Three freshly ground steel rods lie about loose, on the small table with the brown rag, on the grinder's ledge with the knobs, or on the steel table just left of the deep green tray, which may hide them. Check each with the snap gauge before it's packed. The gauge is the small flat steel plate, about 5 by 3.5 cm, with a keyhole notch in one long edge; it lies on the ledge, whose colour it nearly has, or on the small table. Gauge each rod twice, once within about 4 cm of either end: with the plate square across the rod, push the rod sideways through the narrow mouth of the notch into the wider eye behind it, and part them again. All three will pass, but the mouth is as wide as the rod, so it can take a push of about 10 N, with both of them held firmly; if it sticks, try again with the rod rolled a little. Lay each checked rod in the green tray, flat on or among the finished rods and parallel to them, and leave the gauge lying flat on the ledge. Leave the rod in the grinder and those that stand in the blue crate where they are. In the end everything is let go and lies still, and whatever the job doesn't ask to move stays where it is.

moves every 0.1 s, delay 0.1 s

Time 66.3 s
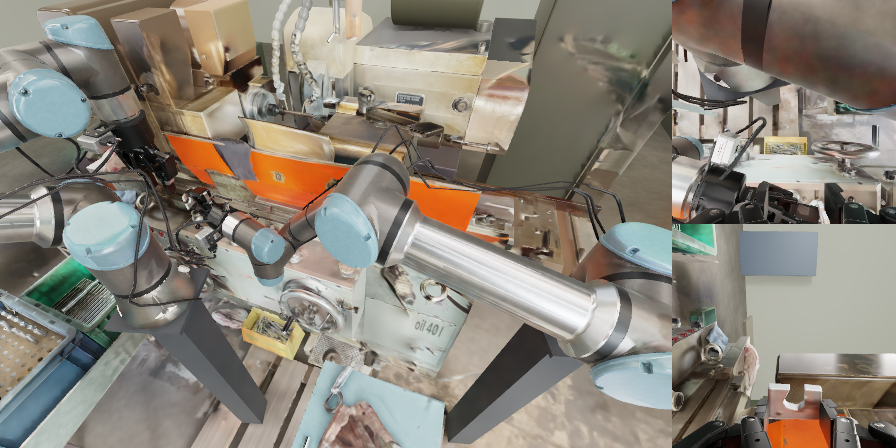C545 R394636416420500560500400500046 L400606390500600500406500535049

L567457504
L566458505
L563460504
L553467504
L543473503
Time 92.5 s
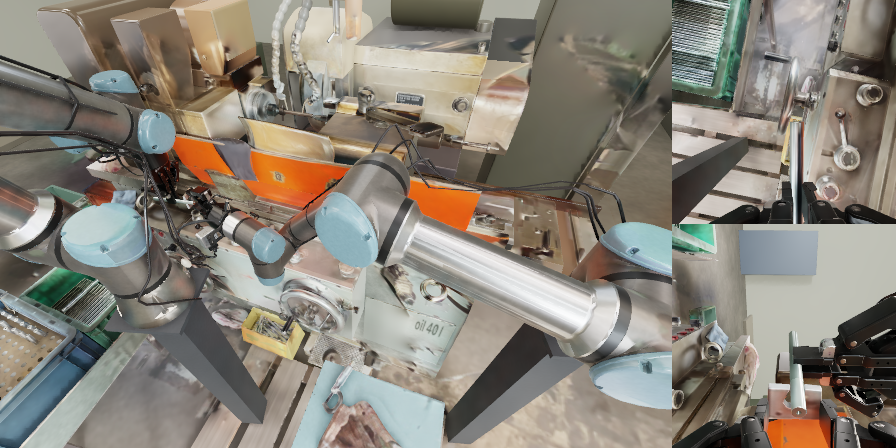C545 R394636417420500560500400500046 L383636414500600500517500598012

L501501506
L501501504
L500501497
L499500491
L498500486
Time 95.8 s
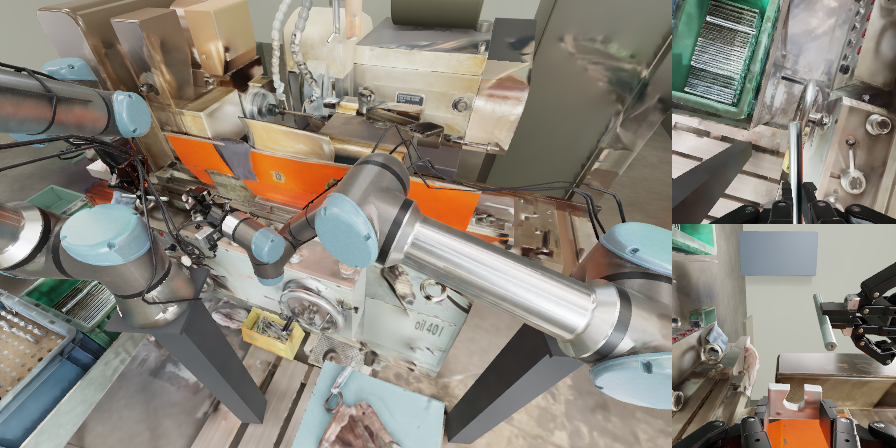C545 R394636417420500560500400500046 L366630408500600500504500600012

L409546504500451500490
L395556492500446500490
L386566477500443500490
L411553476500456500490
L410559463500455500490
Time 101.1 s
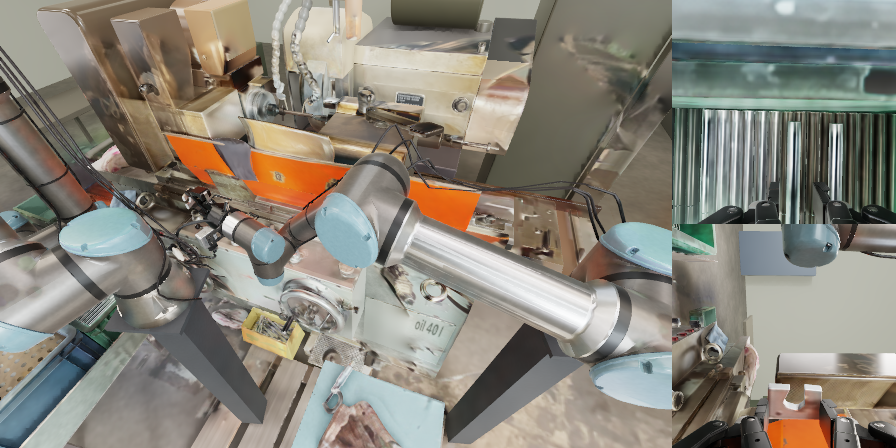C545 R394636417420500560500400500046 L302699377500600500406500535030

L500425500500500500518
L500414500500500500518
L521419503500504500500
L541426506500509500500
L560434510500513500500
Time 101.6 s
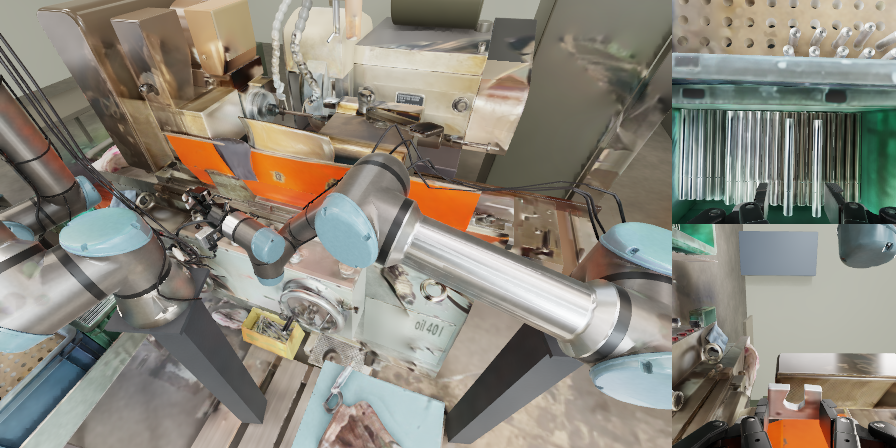C545 R394636417420500560500400500046 L304676378500600500407500537049

L552453508500511500500
L558457509500512500500
L563458509500513500500
L570454511500515500500
L576451512500516500500
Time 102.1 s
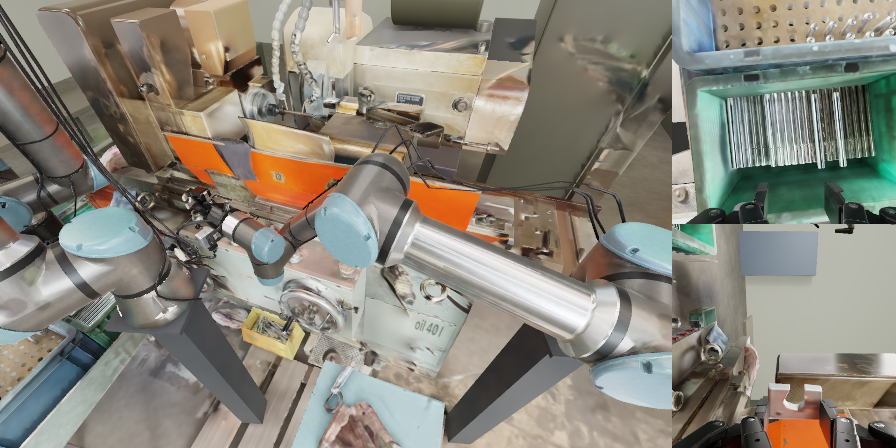C545 R394636417420500560500400500046 L322661381500600500413500549049

L560462509500512500500
L562462509500513500500
L564460509500513500500
L571455510500515500500
L576452511500516500500
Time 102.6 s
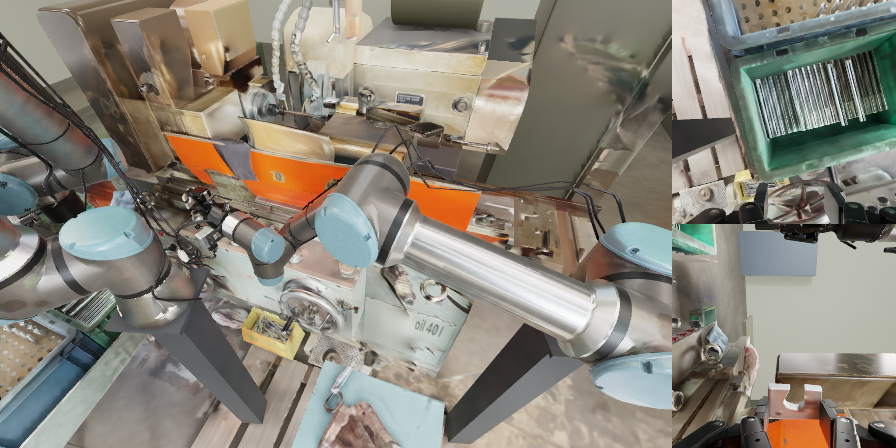C545 R394636417420500560500400500046 L342648385500600500421500561049

L559463508500513500500
L561462507500513500500
L563461508500514500500
L570456510500515500500
L576451512500516500500
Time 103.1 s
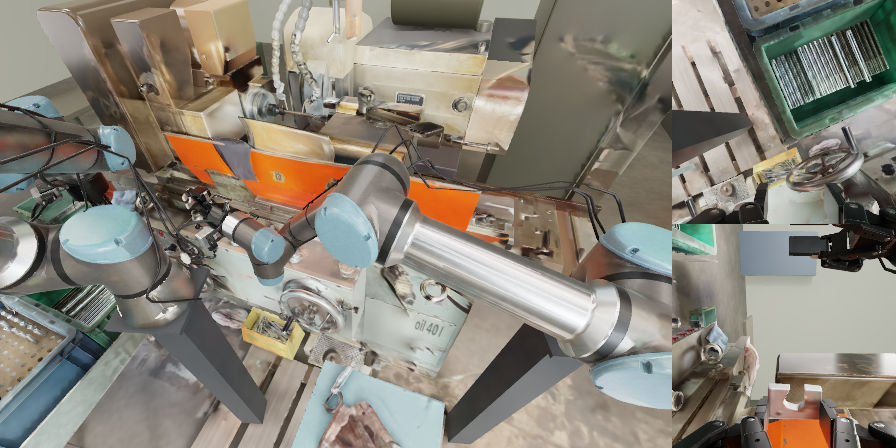C545 R394636417420500560500400500046 L362636388500600500431500573049

L559461508500513500500
L560460508500513500500
L562459508500513500500
L569454511500515500500
L575450512500516500500
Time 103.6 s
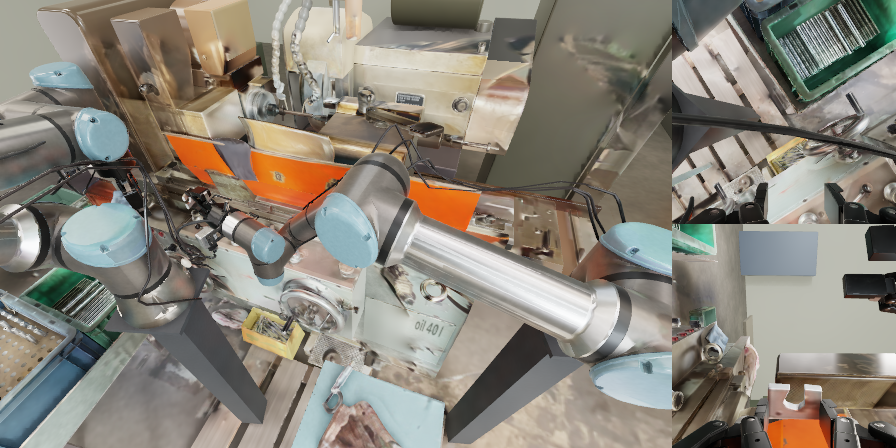C545 R394636417420500560500400500046 L382623392500600500443500582049

L559461509500513500500
L561460508500513500500
L557462508500512500500
L557462508500512500500
L550467507500511500500
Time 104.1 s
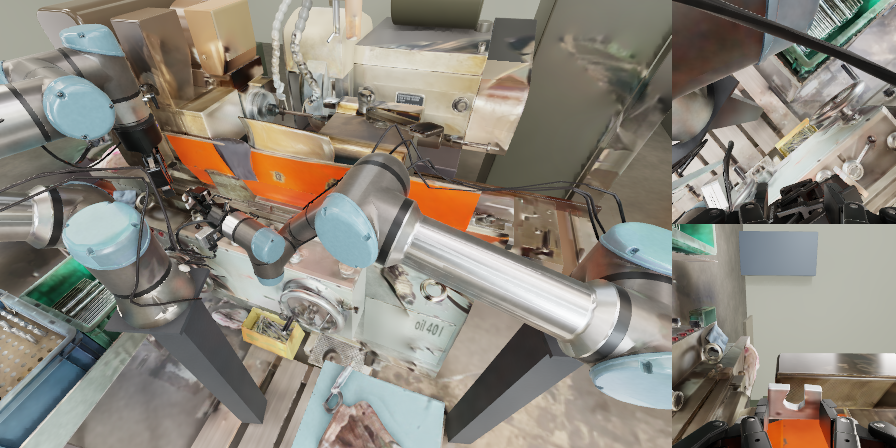C545 R394636417420500560500400500046 L401610395500600500455500589049

L543472506500509500500
L529481504500506500500
L518488502500504500500
L510494501
L505497500
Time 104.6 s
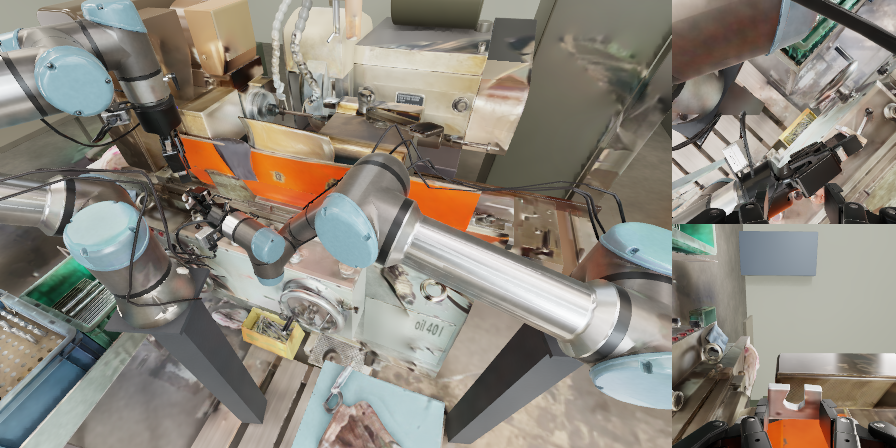C545 R394636417420500560500400500046 L411604397500600500462500593049

L502499500
hold
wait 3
L502500500
L509500500500501500500
L520501499500503500500
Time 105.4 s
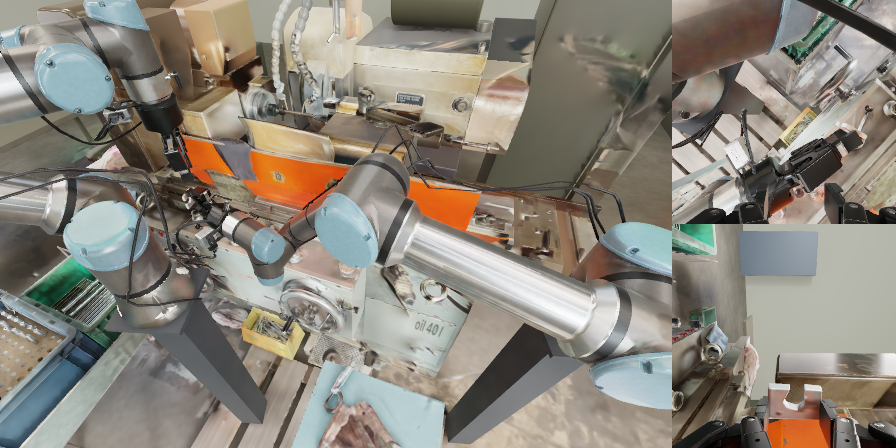C545 R394636417420500560500400500046 L412603397500600500463500593049

L533502497500506500500
L547503494500509500500
L560504489500512500500
L571506482500514500500
L581507472500516500500
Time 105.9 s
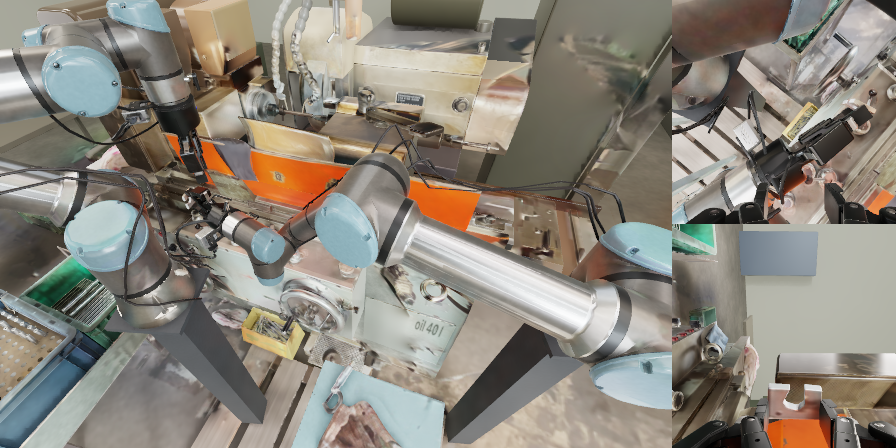C545 R394636417420500560500400500046 L424604395499600500471500596049

L587508461500518499500
L591509448500519499500
L590511435500520499500
L587512423500521500500
L580512411500521500500
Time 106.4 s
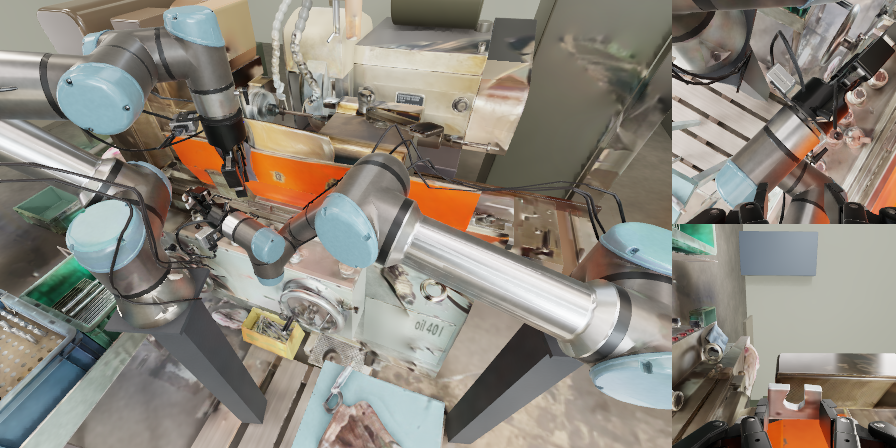C545 R394636417420500560500400500046 L451607382500600500490500599049

L571513402500521500500
L560513396500520500500
L549513393500519500500
L537513394500518500500
L526513399500517500500
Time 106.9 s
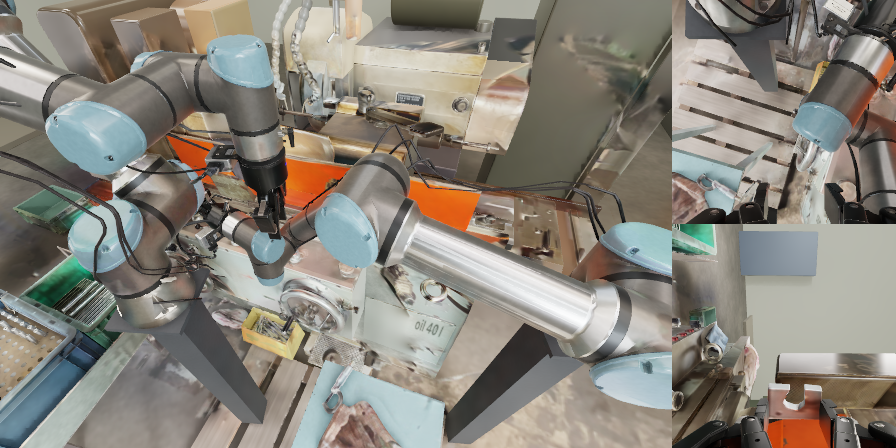C545 R394636417420500560500400500046 L469610355500600500509500600049

L516512407500515500500
L508510419500513500500
L503508434500511499500
L500506451500508499500
L500504469500505499500
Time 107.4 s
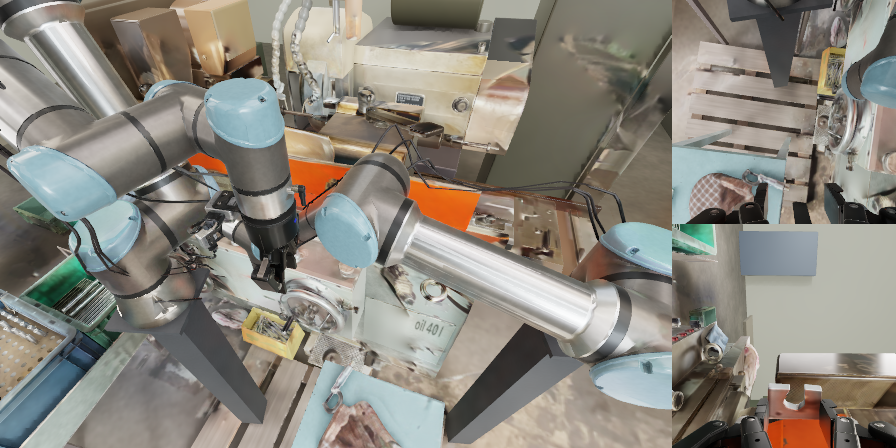C545 R394636417420500560500400500046 L474614327500600500525500597049

L500503482
L500502492
L500501497
hold
hold
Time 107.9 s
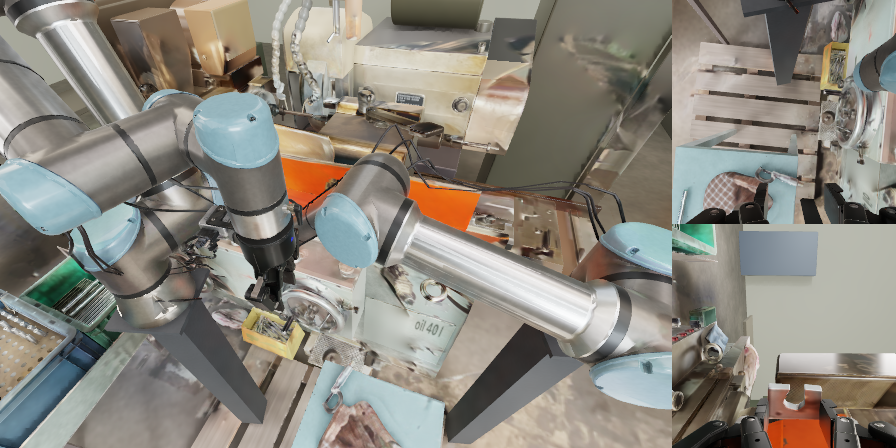C545 R394636417420500560500400500046 L474614323500600500527500596049

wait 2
L502501498
L507502490
L516505479500501500500
L527508464499502500500
L538513448499503500500
L547521433499503500500
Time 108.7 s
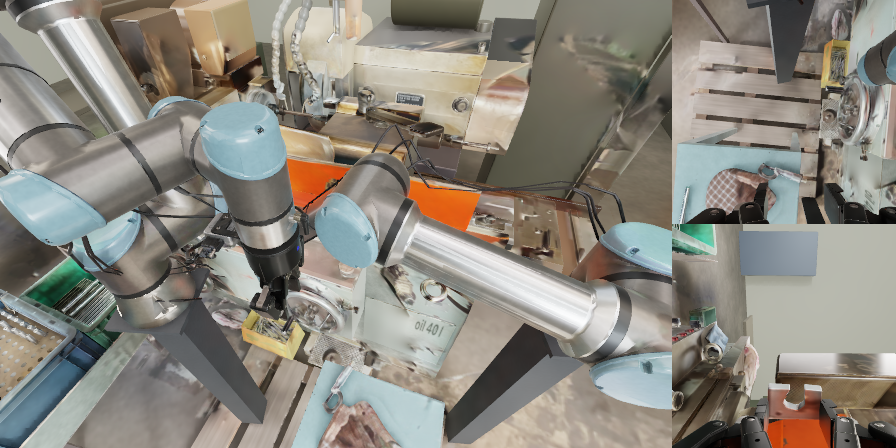C545 R394636417420500560500400500046 L479616317500600501528499596049

L553531419500504500500
L556544407500504500500
L556557398500504500500
L542548419500503500500
L539559416500504500500
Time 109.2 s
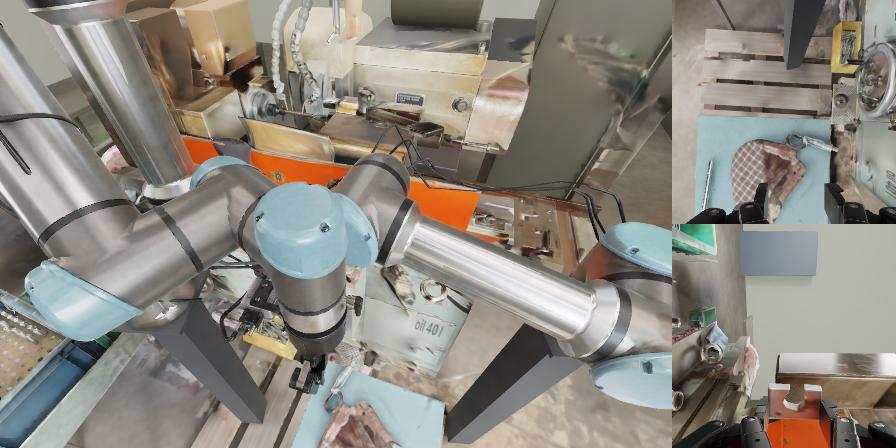C545 R394636417420500560500400500046 L495628292500600501532499595049

L535571414500504500500
L533586407500504500500
L524571426500503500500
L520580427499503500500
L514585430499504500500
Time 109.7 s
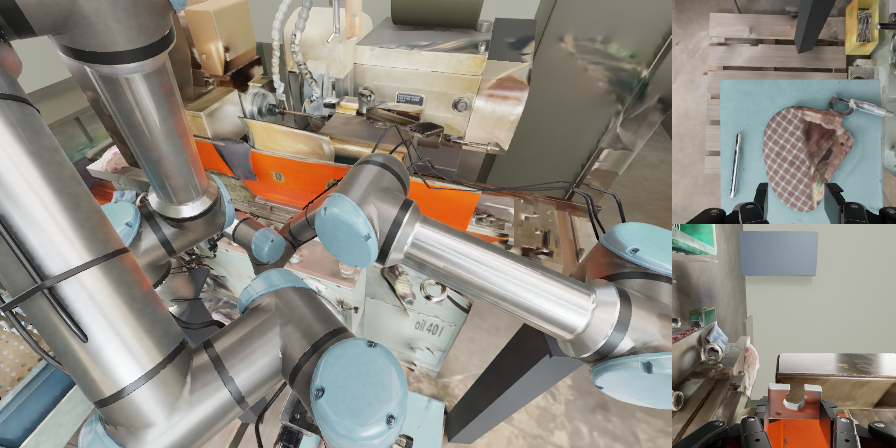C545 R394636417420500560500400500046 L504649267500600501536499593049

L510593430499504500500
L505596434500504500500
L501591443500503500500
L498578455
L497559468
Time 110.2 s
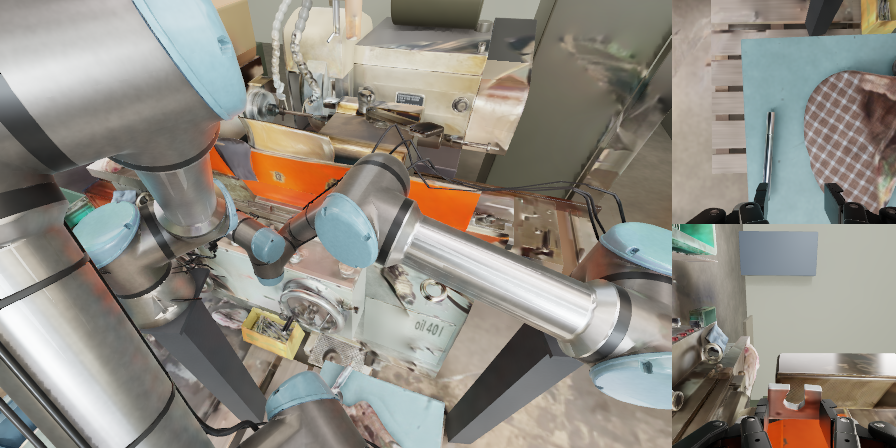C545 R394636417420500560500400500046 L506676248500600500539500592049

L498539480
L499523488
L500512493
L500505496
L500502498
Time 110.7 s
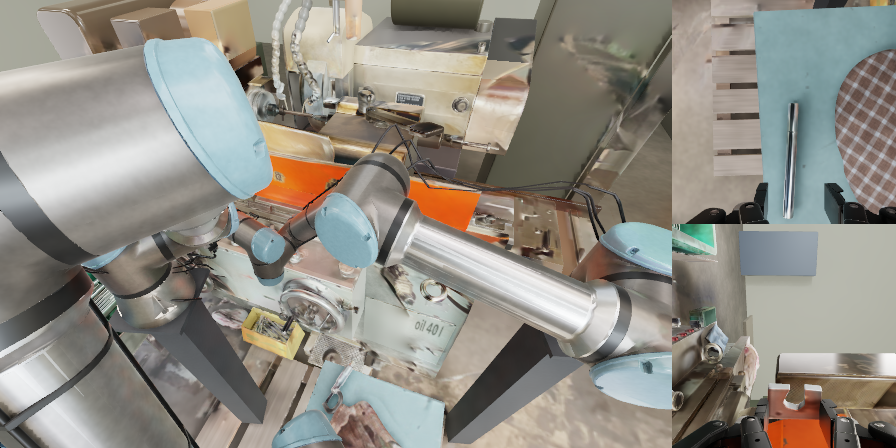C545 R394636417420500560500400500046 L505685243500600500539499592049

hold
hold
hold
hold
L498503501500501500484
L495508502500502500484
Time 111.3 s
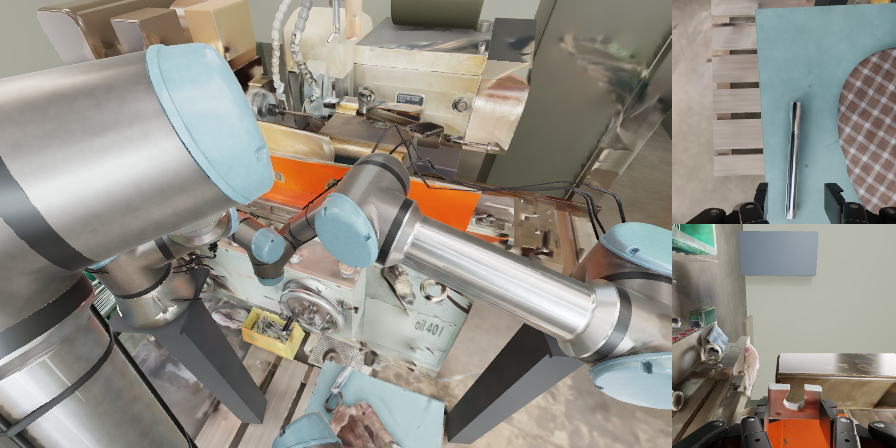C545 R394636417420500560500400500046 L505685243500600500539500592049

L492512503500503500484
L490516505500503501490
L489517506500503501500
L488518506500503500500
L489518505
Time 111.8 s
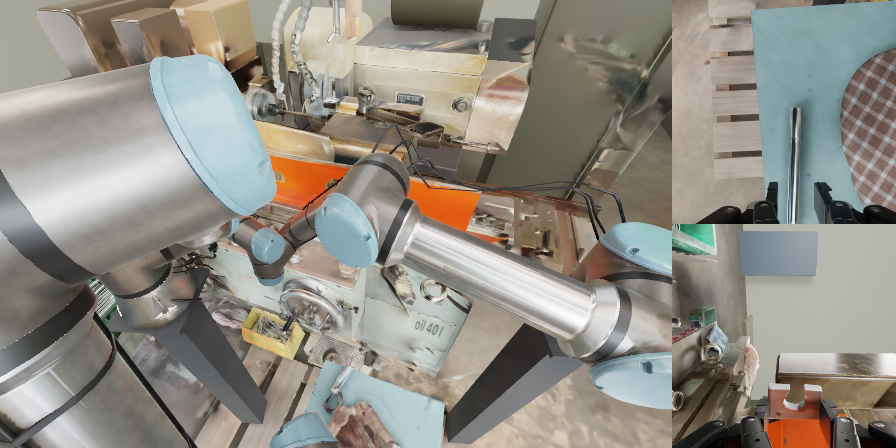C545 R394636417420500560500400500046 L503689244500600500542500591033

L491519504
L494519503
L496519503
L498517502
L499514502
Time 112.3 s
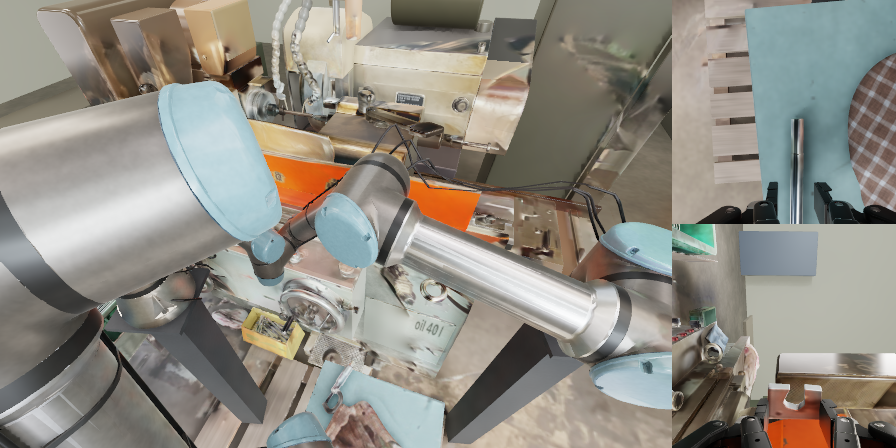C545 R394636417420500560500400500046 L501694245500600500543500590033

L499510501
L500507500
L500504500500501500468
L500502500500501500468
L500501500500501500468
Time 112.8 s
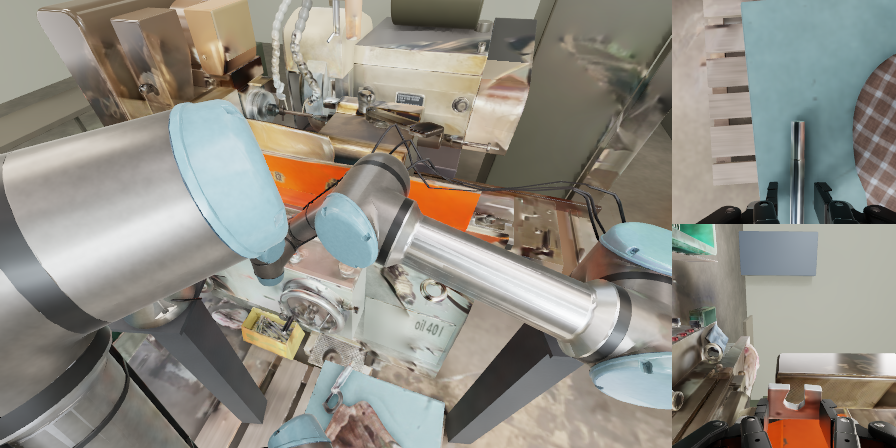C545 R394636417420500560500400500046 L501697245500600500543500590032

hold
L500500501500500500483
L500500501500500500489
L500495501500500500489
L500490501500500500489
L500473501
L500456500
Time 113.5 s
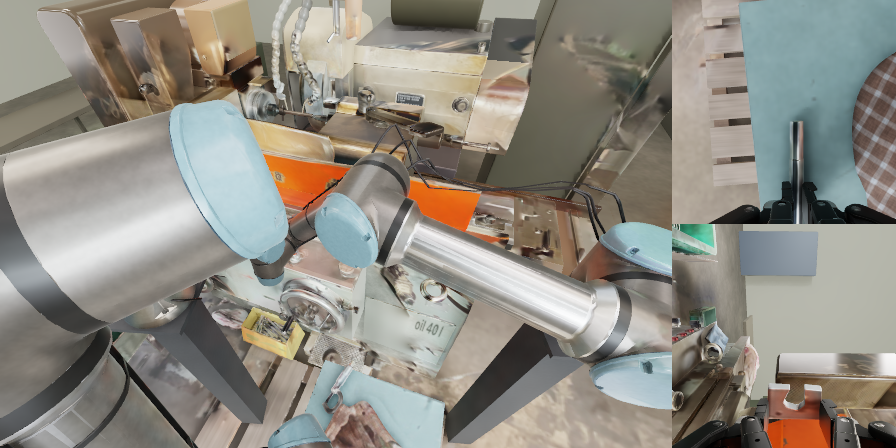C545 R394636417420500560500400500046 L501697245500600500544500590012

L500437500
L500424500
L494425518500496500490
L489431536500492500490
L484438553500489500490
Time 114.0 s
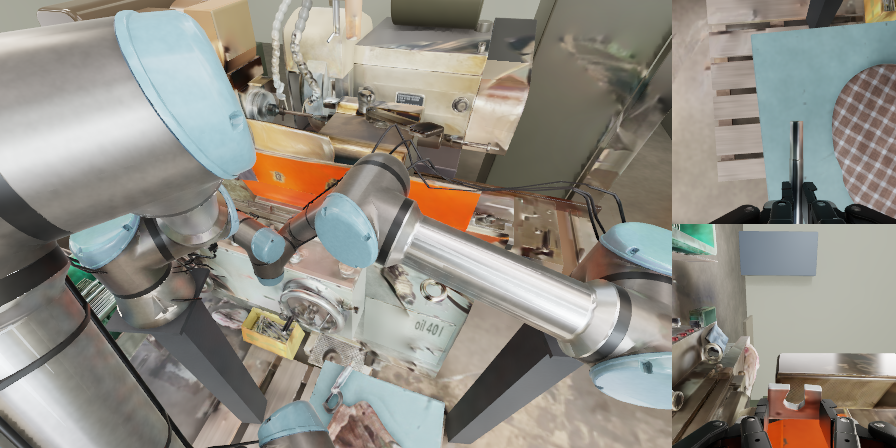C545 R394636417420500560500400500046 L500677246500600500543500590012

L481444564500486500490
L479447570500485500490
L478449572500484500490
L477450573500484500490
L483462556500488500490
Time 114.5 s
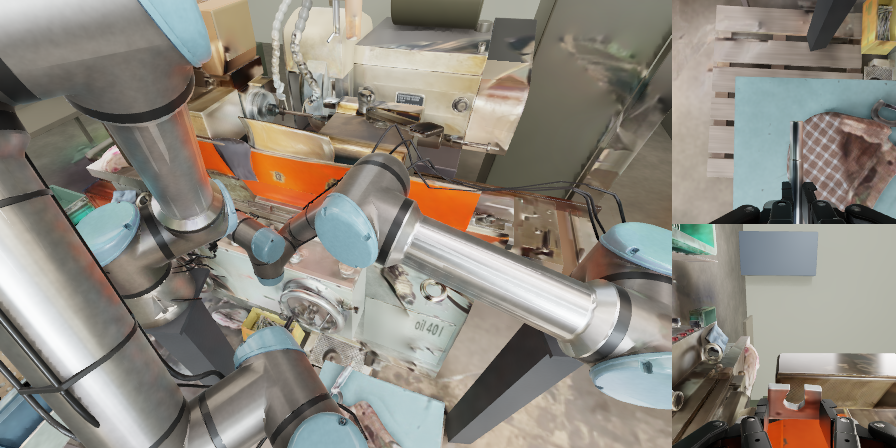C545 R394636417420500560500400500046 L495660266500600500529500596012

L482462557500488500490
L482461558500488500490
L480457564500486500490
L479454569500485500490
L478452572500485500490
